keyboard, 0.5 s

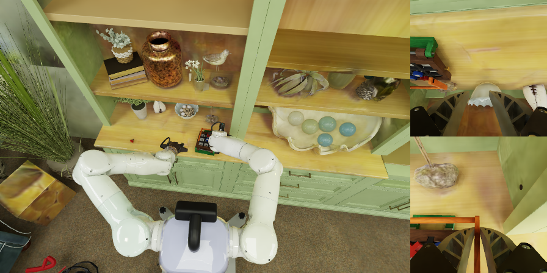R 114 1154 761, 13 74 66, 98 0 -19, 5. L -146 1108 660, 18 65 74, -98 2 22, 24. Camera 1222, 1 84 54, 100 -1 0

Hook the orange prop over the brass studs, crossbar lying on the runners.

R> a12 f10 w16 x5
